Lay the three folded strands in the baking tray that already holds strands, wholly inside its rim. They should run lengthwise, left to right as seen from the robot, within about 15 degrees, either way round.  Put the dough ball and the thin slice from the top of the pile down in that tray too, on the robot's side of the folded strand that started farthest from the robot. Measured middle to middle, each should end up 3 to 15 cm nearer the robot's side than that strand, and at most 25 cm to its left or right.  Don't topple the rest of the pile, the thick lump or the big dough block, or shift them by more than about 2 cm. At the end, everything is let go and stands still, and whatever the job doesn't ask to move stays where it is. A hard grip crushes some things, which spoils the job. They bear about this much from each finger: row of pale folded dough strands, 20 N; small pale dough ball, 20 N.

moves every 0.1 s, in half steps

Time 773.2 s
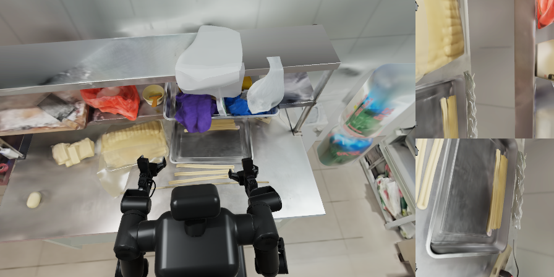C559 R535800383484558580598499520107e557794270 L423801403508527596600499492107e417797266

R488508500495490493495
R473514501490478486495
R463516503489470484489
R462516505489470482492
R460518505487468481488
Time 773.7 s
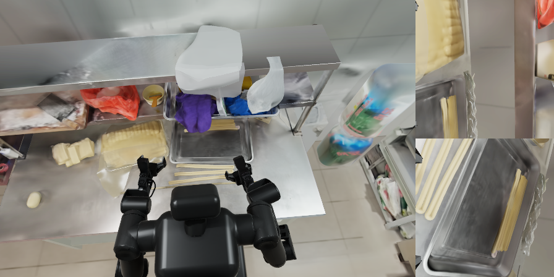C559 R527805383476567570591491541095e568793283 L423801403508527596600499492107e417797266

R462516505485470481492e609456614
R476516508486472477488e605442625
R472516509484468475492e591434635
R472518509485464473489e572428637
R473520513486466475492e545434622
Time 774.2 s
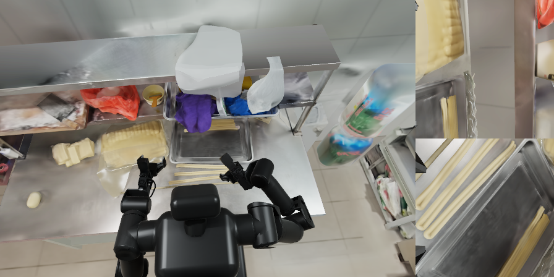C559 R518810383471580553574483565079e586781309 L423801403508527596600499492107e417797266

R468520508488468479488
R466518506488470479492
R463516503488470479489e500436602
R468518508488470479492e492432598
R468518508488468479488
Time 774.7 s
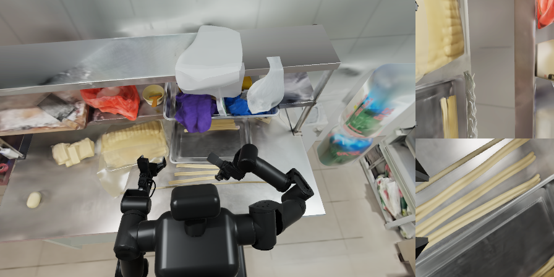C559 R509815383474590534550483585062e586767334 L423801403508527596600499492107e417797266

R468516508490468480492
R462516505490468480489
R464516506490470480492
R464516506488470479489
R466518506488468479492
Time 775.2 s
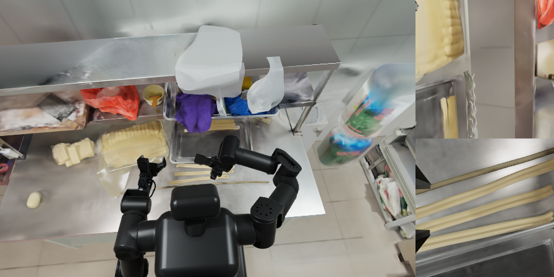C559 R500821383483597516522488597046e575753352 L423801403508527596600499492107e417797266

R469518504490468480489e444420563
R473518505490468480492e438414558
R480520509490468480488
R480522507490470480492
R483528505493478482492
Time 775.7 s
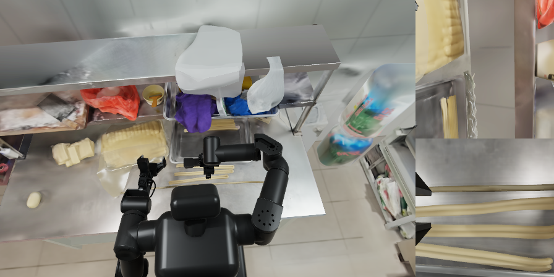C559 R492826383496600502494498600031e560737364 L423801403508527596600499492107e417797266

R482530507496486489500e446474516
R487528502495492493500e461484511
R495524503499496496500
R498522502
R498520500
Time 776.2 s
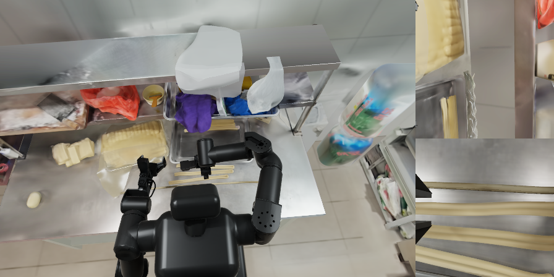C559 R490832384500600500489500599028e552736366 L423801403508527596600499492107e417797266

R496516499
R496514499
R498514500
R498514500
R498514500
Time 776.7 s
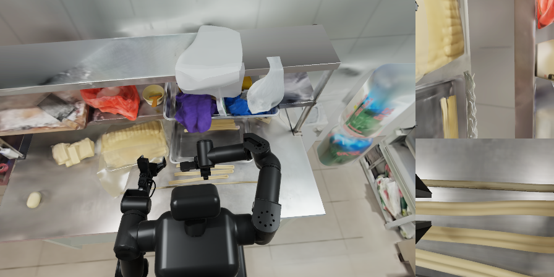C559 R489835384500600500489500599028e551737366 L423801403508527596600499492107e417797266

R498508498
R498504498
hold
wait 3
R500516500
R500532500
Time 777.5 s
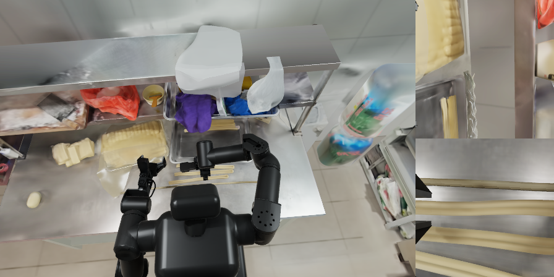C559 R489837384500600500489500599028e551738365 L423801403508527596600499492107e417797266

R503536496
R501528496
R500522500
R500522500
R502514500500498500495
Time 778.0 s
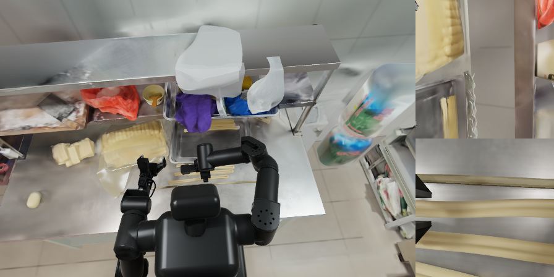C559 R489844384500600500489500599027e549742365 L423801403508527596600499492107e417797266

R500506498500498500495
R500502500500500500490
R500500500500500500490
R500500500500500500490
R500500500500500500492
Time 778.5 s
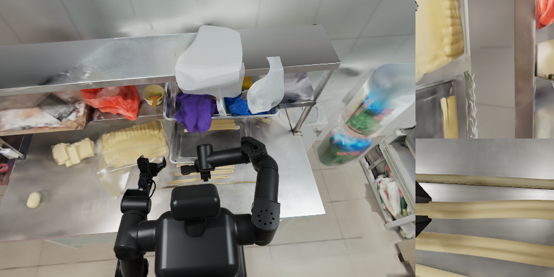C559 R489845384500600500488500599013e549742365 L423801403508527596600499492107e417797266

R500500500500500500493
hold
R500478500
R500456500
R499442504
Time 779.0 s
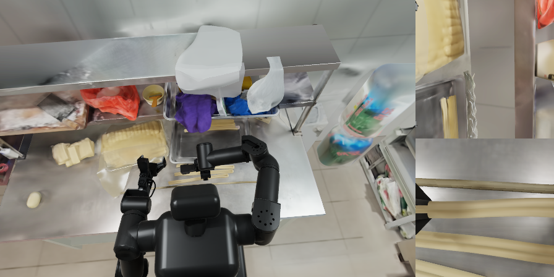C559 R489840383500600500488500599009e550740365 L423801403508527596600499492107e417797266

R499442504e516476503
R499464504
R497486504
hold
hold
R508488522500504500500 L476504498498496500500
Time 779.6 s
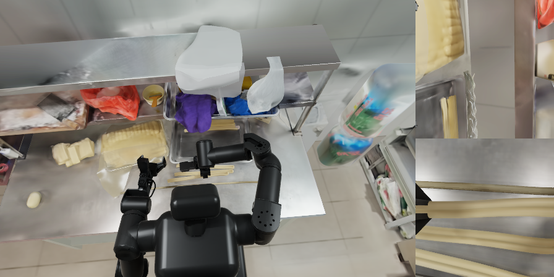C559 R489834383500600500488500599009e552738365 L423801403508527596600499492107e417797266

R517476542500510500500 L452508497496492499500
R523470561502514500500 L432512496496488499494e462490495
R523470565502514500500 L428514495494488499494e452488493
R523478571508510499500 L424514494494488501493
R525486572516506501500 L426512494496488501500
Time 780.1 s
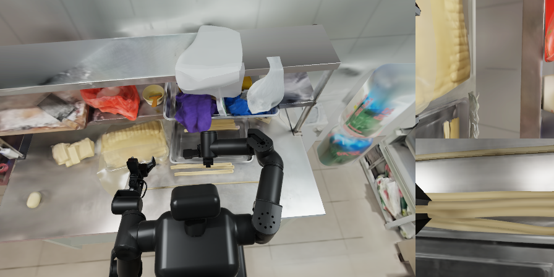C559 R493828397500600502497498600009e553732366 L408803402500531595600497500101e411795265

R528496568520504502500 L426514494496488499495e470490497
R528502570522502500500 L426514492494488499500e464488497
R526506568522500500500 L424512492494486501494
R526506568522500500500 L426512494494486501500
R528508568522502500500 L425512496494488499494
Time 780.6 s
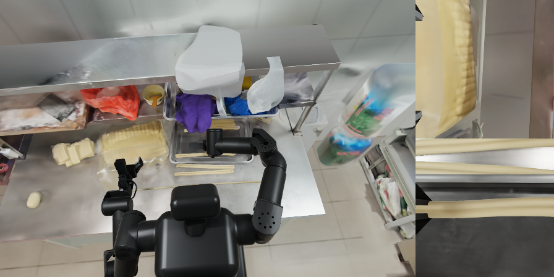C559 R500827416499597524498476597009e557733365 L388807400489536593599497513093e405794266

R528508566522502500500 L425510496496488499500e471492505
R528508566522502500500 L426510494496488499495e471490505
R528508566522500500500 L426512492494488501500
R528508566522500500500e512526492 L426512494494488499495
R528510566522502500500e512530492 L425508496496488499500
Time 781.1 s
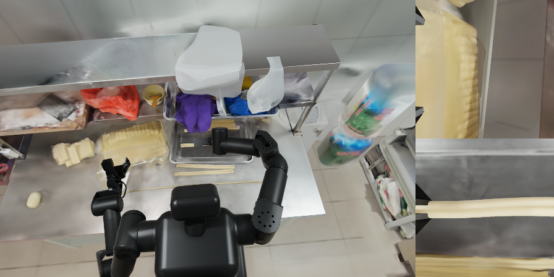C559 R506828433499591542497458591009e559736364 L372809399481540590598497522087e401792267

R525516564522502502500 L425510496496486499494
R521518565524500502500 L428510495496486499500
R517530560514502501500 L428508495496488499494
R512542555 L426508494494488499500e477492516
R503544547 L425510496494488499495
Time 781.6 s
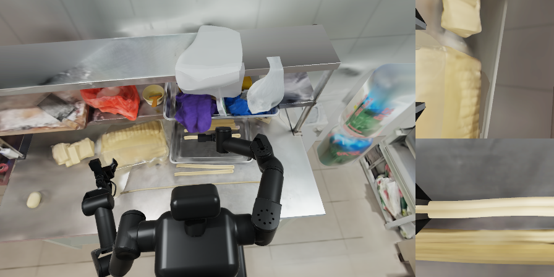C559 R510834450498584555499445584009e555744363 L352812397471544585594497534079e396792272

R505542540 L425510496496488499500
R501536529 L428510495496488499495
R502528523 L428508495496488499500
R502514511500500500519 L427508497494488499494
R502506502500500500519 L427510497494488499500
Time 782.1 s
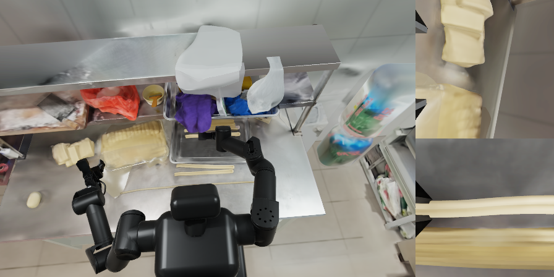C559 R510841456498584555499445584018e547749363 L334816396463548579590498543072e391790277

R500502500500500500514 L427508497496488499494
L426508494496486499500
R500488478 L425510498496486499494
R500476455 L426512503496486499500
R498468443e568484494 L431516508496488499495
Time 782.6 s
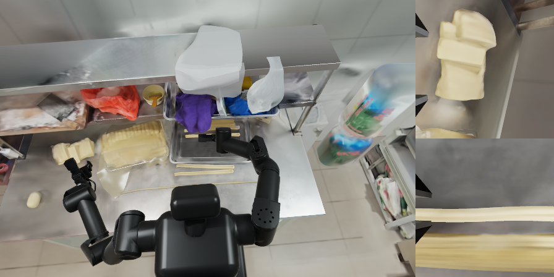C559 R511838450499584555499445584027e553747363 L316819395454552572584499554065e387787285

R497472438e563492489 L436520515496488499500
R494488458 L461512511496492499500
R495490462 L473514515
R499486459 L470518519
R499486461 L470520519
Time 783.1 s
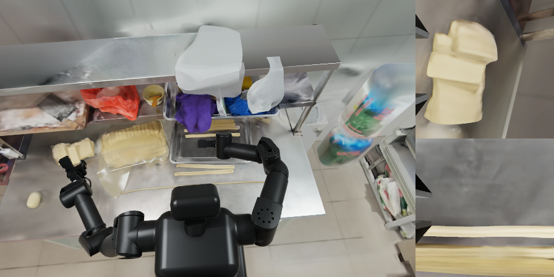C559 R511834439498584555499445584027e562745361 L306824399451553569582500557063e383784293

R498488475 L479512512
R500490480 L486510512
R501492482 L487510514
R501494482 L489508514
R501494486 L492508511
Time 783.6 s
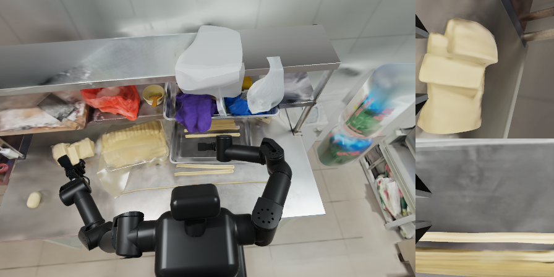C559 R511832434498584555499445584027e566744360 L303827401451553569582500557063e382782298

R500494488 L492506509
R500496488 L492506509
R500496488 L492504509
R500496488 L494504509
R501498492 L495502505
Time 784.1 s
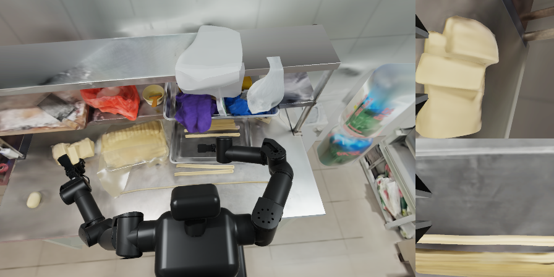C559 R510830431498584555499445584027e567744360 L301829403451553569582500557063e381781301

L497500504
hold
hold
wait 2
R492494478
R484486456
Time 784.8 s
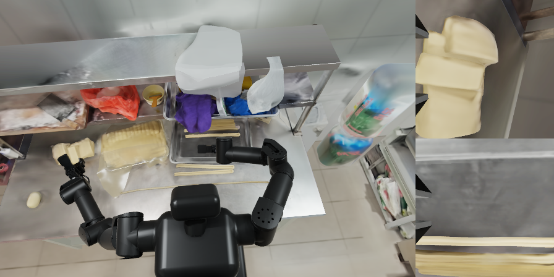C559 R510830428499584555499445584027e568744360 L301829404451553569582500557063e381781302

R468488441
R465494437
R463500434482496501500
R461502434465494500500
R465490447464496497500
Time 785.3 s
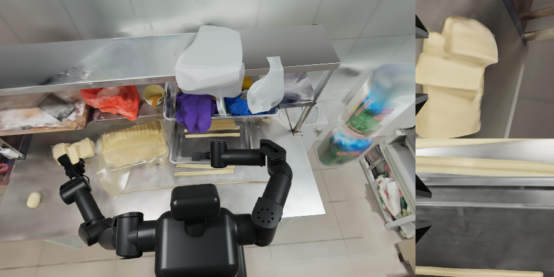C559 R502829411498592540498460592027e566744360 L301829404451553569582500557063e381781302

R465492445462496497500
R468494443462496497500
R471494448466498498500
R481494470480498498500
R484502477480498498500e473476511
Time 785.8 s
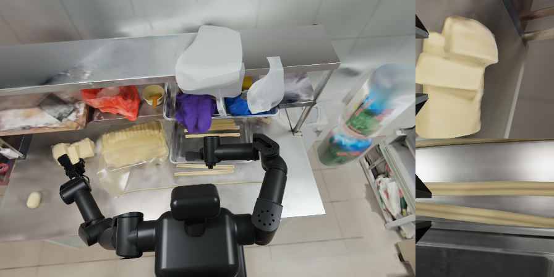C559 R496829398499599511495489599027e559738364 L301829404451553569582500557063e381781302

R485510471474498497500e470478511
R487508481480498498500
R492514490490498498500
R497518495
R495518495
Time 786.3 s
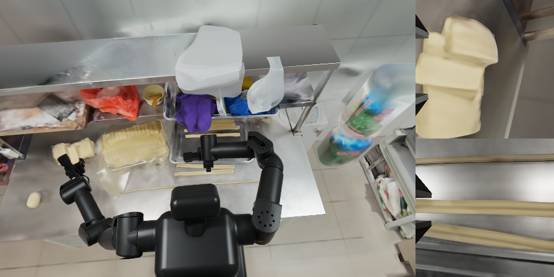C559 R494832394500600499494501600027e554737365 L301829404451553569582500557063e381781302

R497516495
R496514497
R496512497
R496512497
R496512497
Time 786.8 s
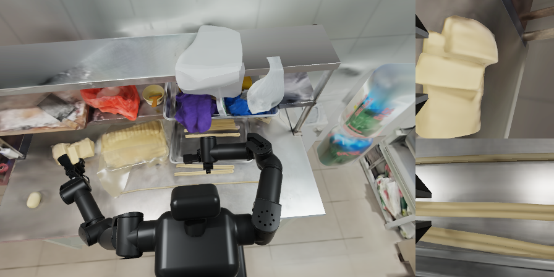C559 R493835393500600499494501600027e553739365 L301829404451553569582500557063e381781302

R498508500
R498504500
hold
hold
R498518502
R497536504502500500500
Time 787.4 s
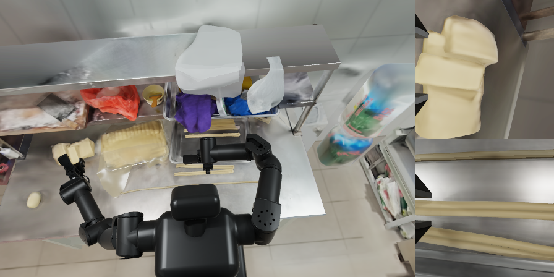C559 R493838393500600500494500600027e553740365 L301829404451553569582500557063e381781302

R500538498
R502530498
R500524500
R500522500
R498514500500500500495
